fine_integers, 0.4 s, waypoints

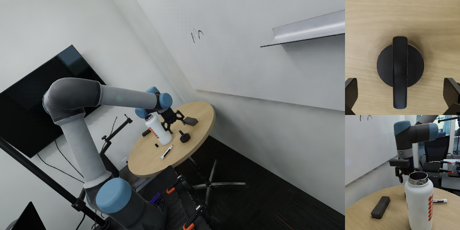R 540 -121 95, -1 0 -100, 43 -90 -1, 85. Camera -391 -524 578, 86 35 -36, 11 -83 -55
54005,-12069,9476,-30587,-6906,85,8469

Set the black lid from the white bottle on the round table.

54140,-12002,12283,-30609,-6911,-74,8478
